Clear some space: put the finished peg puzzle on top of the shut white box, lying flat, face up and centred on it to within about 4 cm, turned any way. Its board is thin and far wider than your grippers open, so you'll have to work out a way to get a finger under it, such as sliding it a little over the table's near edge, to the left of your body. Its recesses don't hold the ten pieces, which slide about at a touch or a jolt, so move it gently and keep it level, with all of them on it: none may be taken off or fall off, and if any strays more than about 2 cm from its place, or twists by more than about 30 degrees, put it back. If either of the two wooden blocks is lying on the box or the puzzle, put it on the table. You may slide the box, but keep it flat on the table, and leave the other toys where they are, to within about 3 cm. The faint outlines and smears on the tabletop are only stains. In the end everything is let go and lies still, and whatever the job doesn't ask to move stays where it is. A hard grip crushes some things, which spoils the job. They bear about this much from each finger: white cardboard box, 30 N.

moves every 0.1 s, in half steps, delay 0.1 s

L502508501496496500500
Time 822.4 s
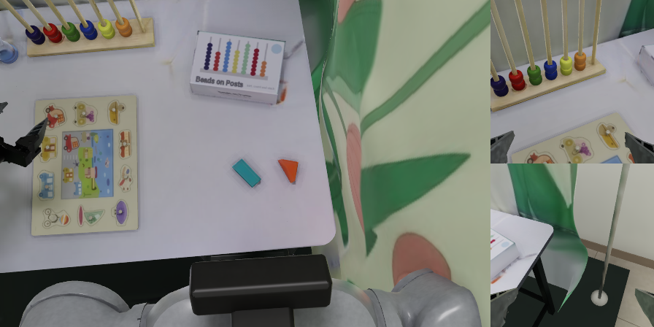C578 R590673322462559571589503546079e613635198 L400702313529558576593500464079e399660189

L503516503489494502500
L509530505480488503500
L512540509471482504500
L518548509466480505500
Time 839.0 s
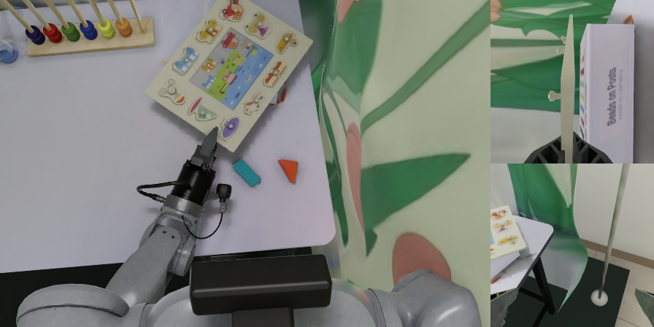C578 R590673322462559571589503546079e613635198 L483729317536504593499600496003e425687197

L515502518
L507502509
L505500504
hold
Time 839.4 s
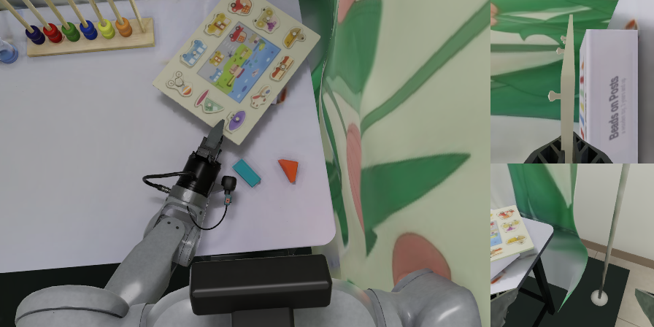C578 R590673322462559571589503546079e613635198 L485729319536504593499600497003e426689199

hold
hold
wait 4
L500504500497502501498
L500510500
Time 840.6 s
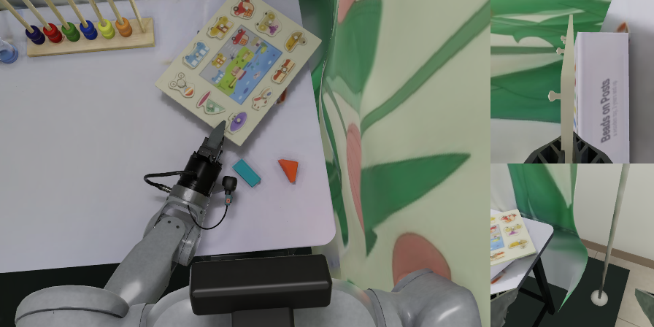C578 R590673322462559571589503546079e613635198 L486731319537506593498600495008e426689200

L498502499500500500536
L498504499497498501516
L498506499497498501505
L499504497
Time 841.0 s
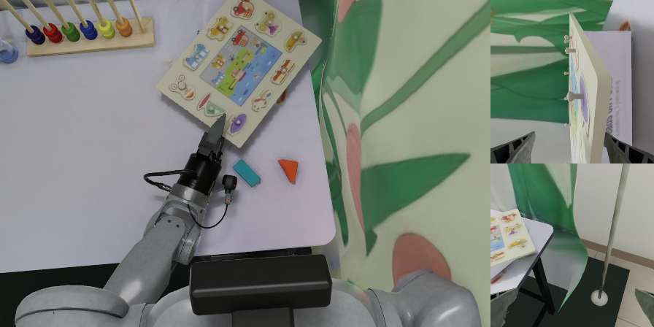C578 R590673322462559571589503546079e613635198 L486730320537505593498600495049e426689200

L499506497
L499506497
hold
hold
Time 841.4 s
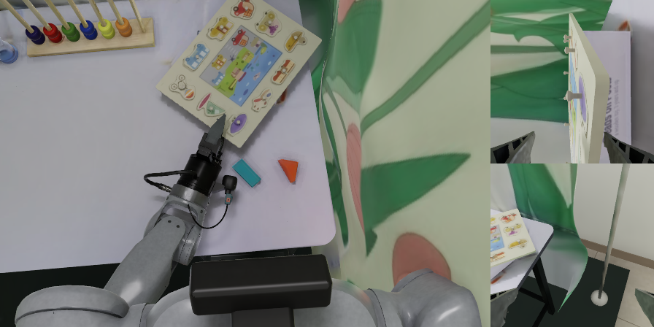C578 R590673322462559571589503546079e613635198 L485731319537506593498600495049e426689200

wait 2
L496500492
L494498483
L483496464
L476496449
L475492442
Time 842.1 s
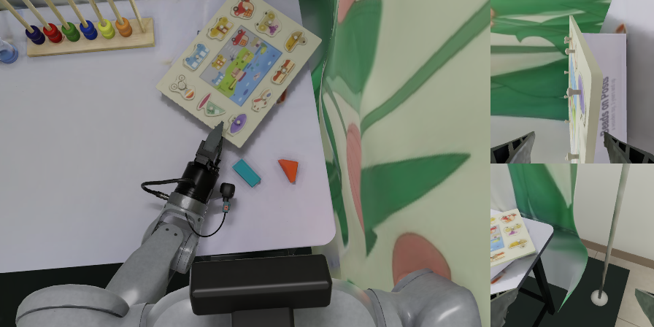C578 R590673322462559571589503546079e613635198 L484730314537506593498600495049e424687196

L475486442
L479468454
L482454461
L488458474
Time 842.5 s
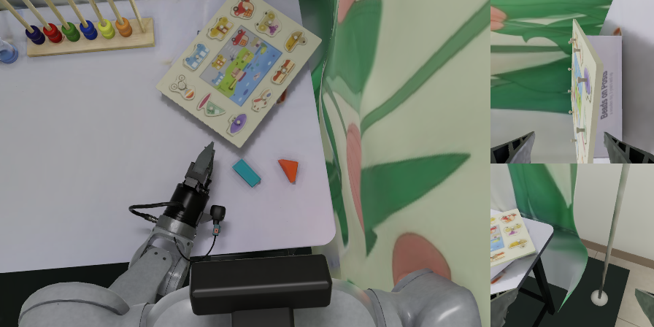C578 R590673322462559571589503546079e613635198 L479724303536506593498600495049e419679188

L494474483
L496488494
L496496499
hold
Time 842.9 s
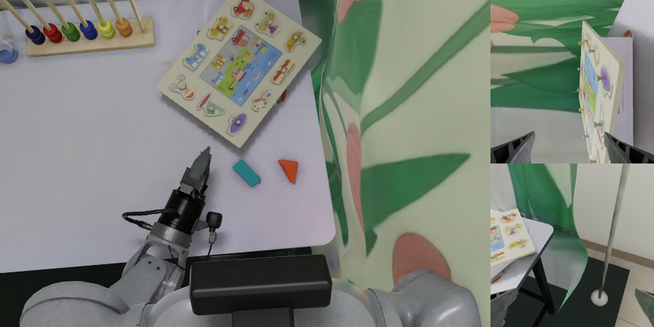C578 R590673322462559571589503546079e613635198 L478721301537506593498600494049e416676186

hold
hold
hold
hold
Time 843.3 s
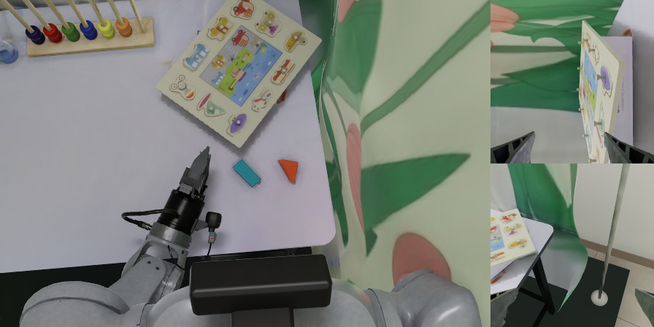C578 R590673322462559571589503546079e613635198 L478721301537506593498600494049e416676186

hold
hold
hold
hold
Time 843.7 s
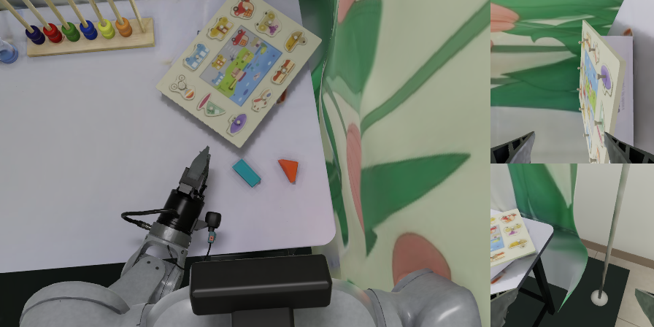C578 R590673322462559571589503546079e613635198 L478721301537506593498600494049e416676186

hold
hold
hold
hold
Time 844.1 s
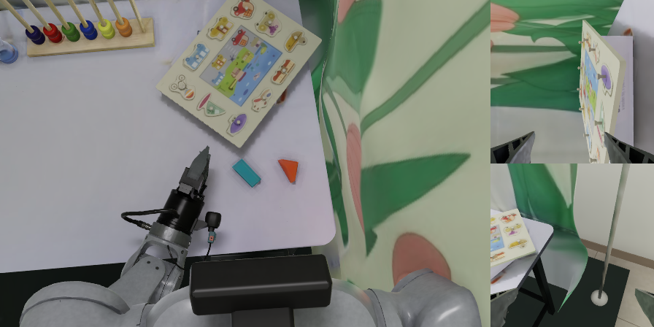C578 R590673322462559571589503546079e613635198 L478721301537506593498600494049e416676186

done
